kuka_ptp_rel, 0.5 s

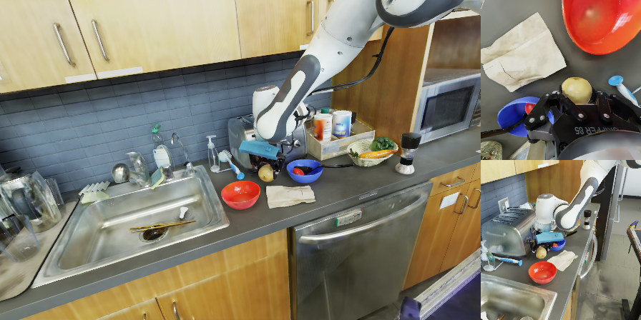R joints 18 42 -2 -101 -5 149 78, 670 180 39, 14 -3 -99, 84 54 10, 63. Camera -24 598 493, 83 -37 -42, -46 -88 -12

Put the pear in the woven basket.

PTP_REL {A1 -0.04, A2 -1.46, A3 0.05, A4 -0.29, A5 0.03, A6 -1.18, A7 -0.10}
GRIP(22.6)
